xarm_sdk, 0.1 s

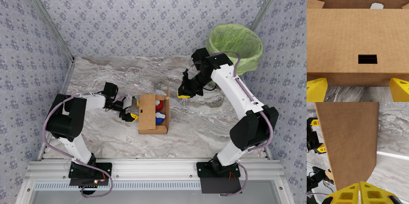R 293 -126 214, -1 50 -86, -7 -86 -50, 0. L 298 93 50, -2 -86 -51, -100 1 2, 70. Camera -112 -1 853, 50 0 -87, 0 -100 -1
right.set_servo_cartesian([292.5, -125.7, 213.9, -149.9, 2.8, -3.2])
right.set_gripper_position(0)
left.set_servo_cartesian([297.8, 92.8, 49.9, 178.1, -59.1, -88.9])
left.set_gripper_position(643)

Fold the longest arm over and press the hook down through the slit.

right.set_servo_cartesian([284.7, -117.5, 187.8, -142.6, 1.2, -0.1])
left.set_servo_cartesian([297.8, 92.8, 49.8, 178.0, -59.0, -88.8])
left.set_gripper_position(642)
